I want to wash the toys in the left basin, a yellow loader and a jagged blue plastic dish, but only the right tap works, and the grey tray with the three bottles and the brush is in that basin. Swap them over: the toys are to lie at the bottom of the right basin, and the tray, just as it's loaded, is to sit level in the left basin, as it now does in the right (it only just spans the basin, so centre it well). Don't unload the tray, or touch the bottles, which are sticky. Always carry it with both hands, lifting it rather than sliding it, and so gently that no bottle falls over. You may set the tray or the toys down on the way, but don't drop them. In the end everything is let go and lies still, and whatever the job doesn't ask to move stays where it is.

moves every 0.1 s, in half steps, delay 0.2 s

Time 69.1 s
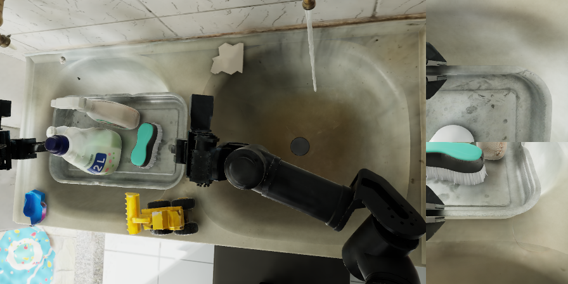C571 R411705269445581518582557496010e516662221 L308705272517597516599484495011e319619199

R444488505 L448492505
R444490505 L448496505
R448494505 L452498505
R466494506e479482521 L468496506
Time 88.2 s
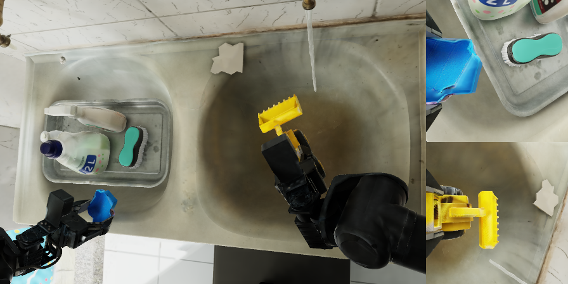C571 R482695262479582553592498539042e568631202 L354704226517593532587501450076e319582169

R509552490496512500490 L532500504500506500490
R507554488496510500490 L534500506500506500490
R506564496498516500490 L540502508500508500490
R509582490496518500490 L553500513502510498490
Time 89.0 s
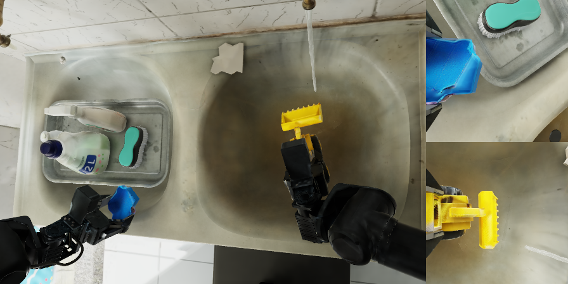C571 R486718262491582556598498518042e563643199 L370704229520593530582501442076e316591176

R503554486496510500490e481534483 L533498512502506498490
R503554490496510500490 L541498514502508500490
R506564496498512500490 L555498517500512502490
R504554492498510500490 L551496517502510498490
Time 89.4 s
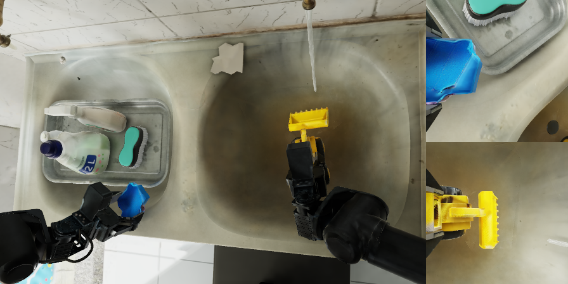C571 R487730263497582557600498508042e559650197 L377704231521594529578502438076e315599181

R501550490 L551496521504508498490
R500548496 L553498517502510500490
R500542492 L549498517500510498490
R500526494 L537498518502506498490
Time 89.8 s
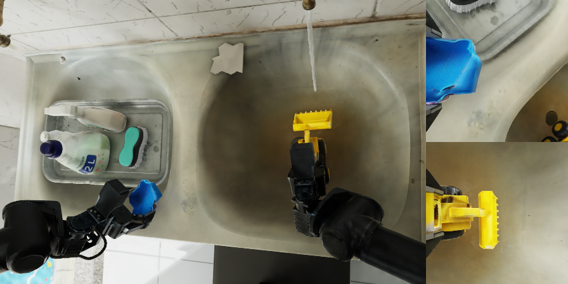C571 R488739262499582557600498504042e556654196 L387704233523594527574502433076e315608186

R498516496 L533498516502506498490
R500512496 L533498512
R500510496 L525500513502504500490
R500510496 L521500511
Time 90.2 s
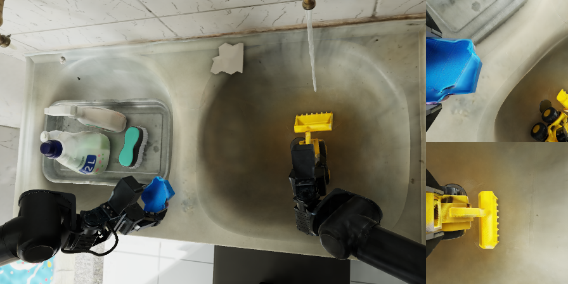C571 R488744262500583556600498504042e554656196 L395704236525593526570501429076e317617192

R500508496 L514500507500502500490
R500504496500500500534 L512500507
R500502498500500500534 L512500509500502500490
R500504496498500500530 L514498507
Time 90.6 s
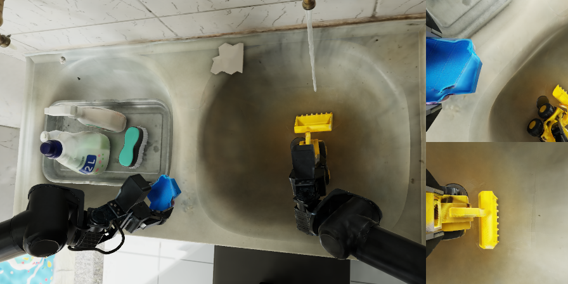C571 R488745262500583556600498504045e554657196 L398704237525593525569501428076e318621195

R500504496498500500511 L512498507502502500490
L512500507
L508500506
L504500504
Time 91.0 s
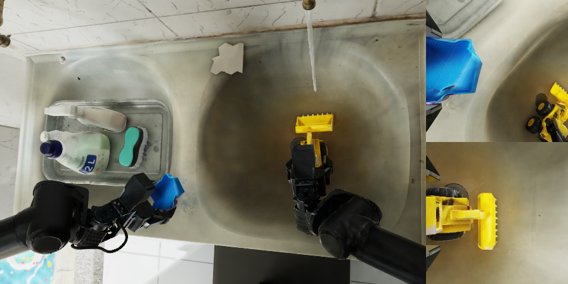C571 R488745262500583556600498504075e554657196 L400704237526593525568501427076e319624196

hold
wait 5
R500492494 L510500505
R501482488 L520500509500502500490
R501464474 L543500518
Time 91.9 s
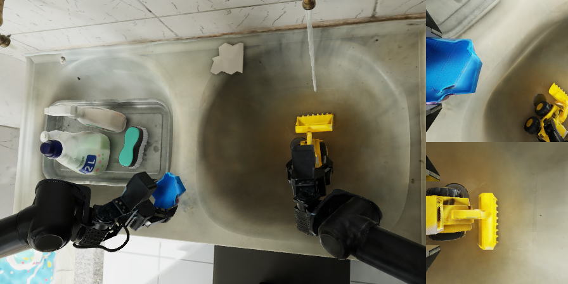C571 R488745262500583556600498504075e554657195 L401704238525593526568502427076e320625198

R502450464 L561500527500504498490
R502462472 L549498521
R511460477 L547498523
R519448473502502500500 L557500527500502500490
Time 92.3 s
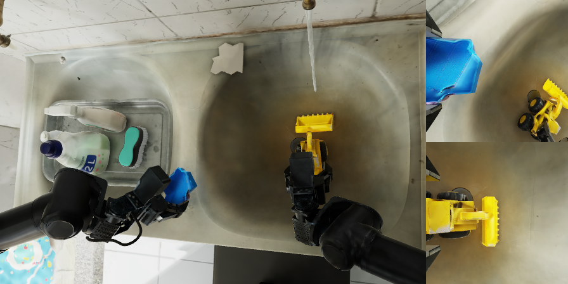C571 R487737256499583556600498504075e558653193 L411704242527593525566501425076e327634206

R522438471 L572500530
R515462481 L545498520
R526464493506502500500 L543498518500504498490
R542454496508504500500 L555500527
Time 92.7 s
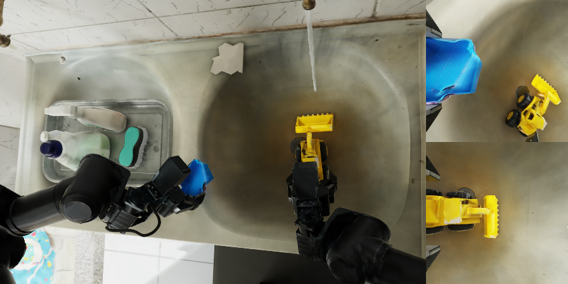C571 R490729252499583556600498504075e563648190 L420704246527593525566501425076e334641214

R552446493508504500500 L570500532500504498490e566536544
R532466496 L543500518e543526524
R534466498506502500500 L543500518
R544456500508502500500 L555504525498502500490
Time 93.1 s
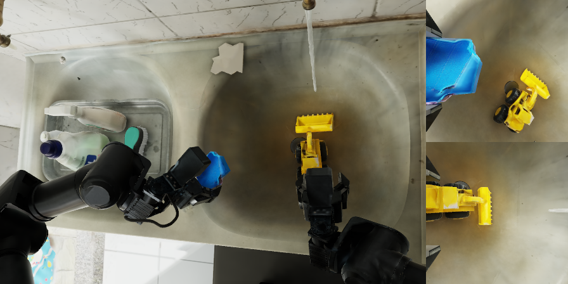C571 R497721250500580560600499502075e569640187 L431704251528593524564501423076e344646221

R560448501510504499500 L570504530
R538468500506504498500 L543502520
R536468498506504498500 L539512516500502498490
R544456500508502500500 L549526523
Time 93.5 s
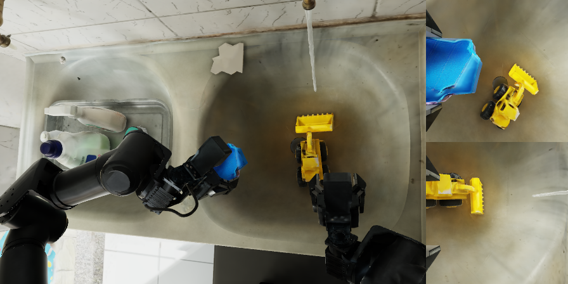C571 R505713250500577564600499500075e574631182 L441704256528593523563500422076e354649227

R558448501508504500500 L563532525
R538468500506504498500 L537520514
R530474498 L528530510500502500490
R532470498504502500500 L529550514
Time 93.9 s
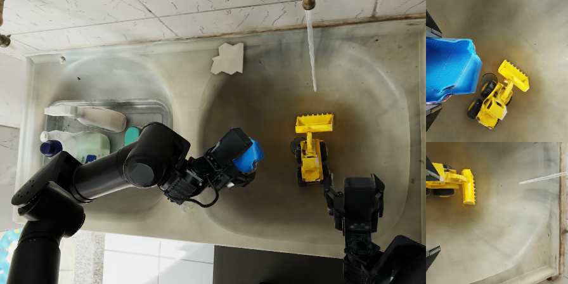C571 R513704250502574568600500498075e577619178 L451709260529593523562500422076e363652231

R542462502508502500500 L536564510
R526476501 L522540505
R516488497 L512544501
R510488499 L510560505
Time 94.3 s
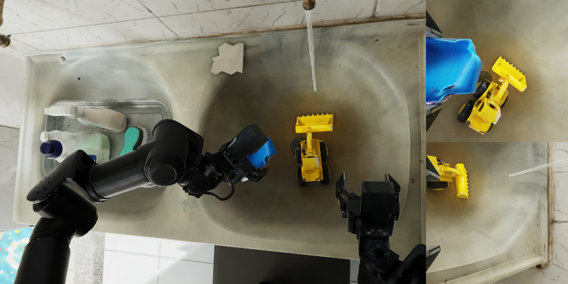C571 R519699250502571570600500497075e579612175 L457719263529593523562500421076e369654231

R514486499502502500500 L510576499
R510490503 L506546496
R504496500 L506546496
L508562502
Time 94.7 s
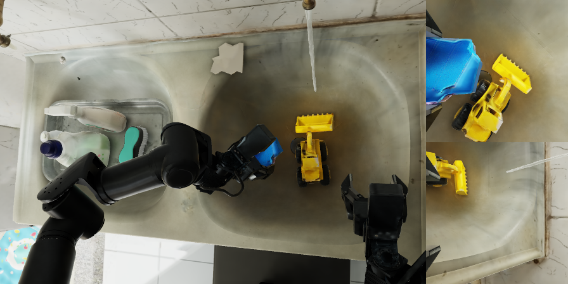C571 R521697250502571570600500497075e579609174 L458729264529593523562500421076e372657230

L506578498
L502548496
L504548496
L508562502
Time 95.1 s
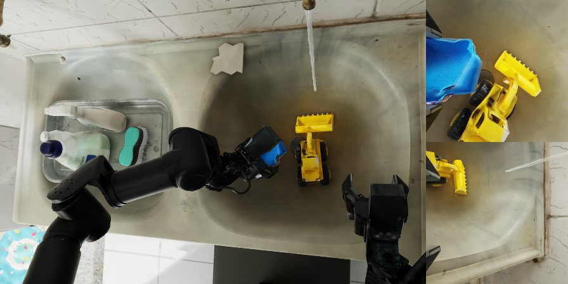C571 R521697250502571570600500496075e579608174 L460740265529593523562500421076e375659229

L506578496
L502548496e519518485
L502544496e519516485
L506548500
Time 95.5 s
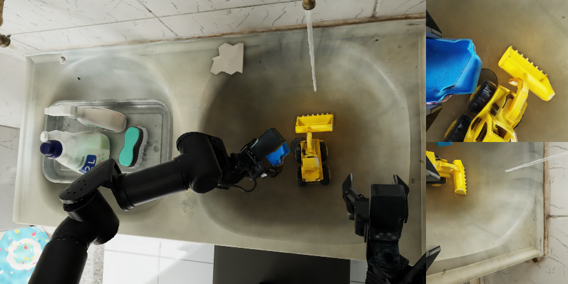C571 R521697250502571571600500496075e579608174 L461752265529593523561501421076e380662227

L502552496
L500530496
L500526496
L502526500
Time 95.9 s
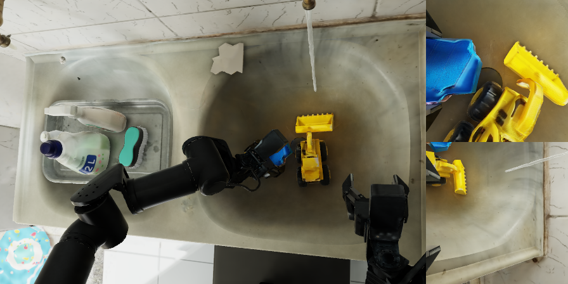C571 R521697250502571571600500496075e579608174 L461760266529593523562500421076e384664225

L500528496
L500522498
L502518498
L502514498
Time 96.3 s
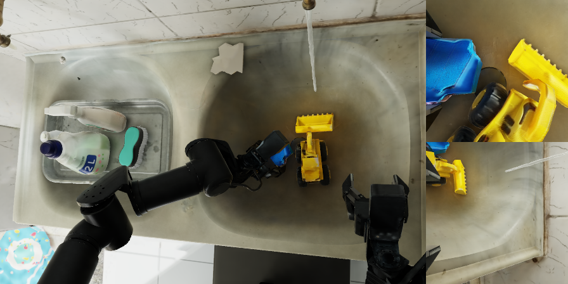C571 R521697250502571571600500496075e579608174 L461765266529593523562500421076e386664224

L502512496
L500514496
L500514498
L500512498
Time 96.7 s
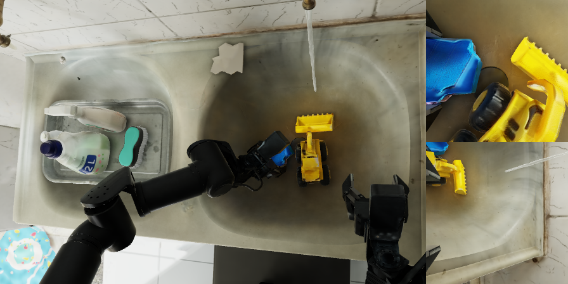C571 R521697250502571571600500496075e579608174 L461767266529593523562500421076e388665224

L502506498500502498521
L502504498500502498521
L500502498500500500519
L498502500500500500506
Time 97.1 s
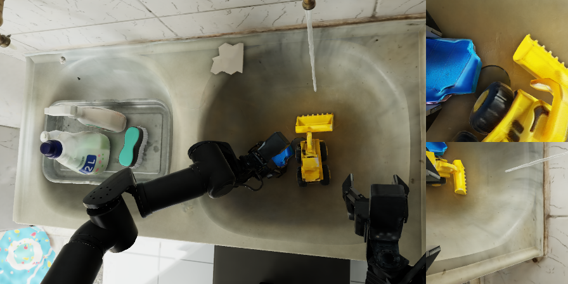C571 R521697250502571571600500496075e579608174 L462769265530593523561500421083e389665224

hold
hold
hold
hold
